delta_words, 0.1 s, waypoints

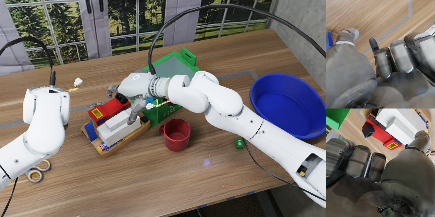R -118 683 530, -22 97 12, 60 23 -77, 90, tips -70 -112 233, -68 -219 233, -23 -143 136, -2 -144 133, 17 -151 126. L -313 692 482, -29 93 -23, -63 -1 77, 28, tips -78 144 219, -77 180 220, -45 148 126, -24 150 123, -4 157 116. Camera 852, 0 79 61, 100 0 0

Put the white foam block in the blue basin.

R left 2 up 2 near 1 tipaway 0 open 2t500500500i500500500 L tipaway 0 open 2t500500500i500500500r500500500
